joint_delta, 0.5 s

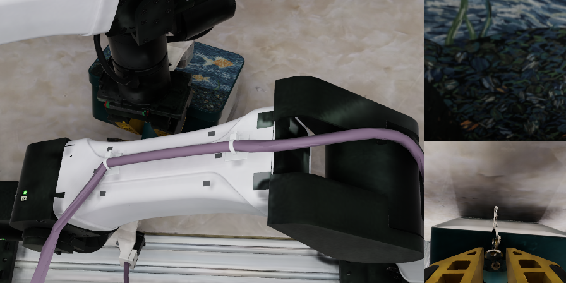R joints 88 120 88 -70 41 -77, 127 38 80, 65 -20 -73, 22 97 -7, 15. L joints -56 104 79 -71 10 -42, 154 35 93, -19 -1 -98, -21 -98 5, 23. Camera -104 -49 709, 37 1 -93, 4 -100 0

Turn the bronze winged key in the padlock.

R506515512487499515495 L499501502503497502477
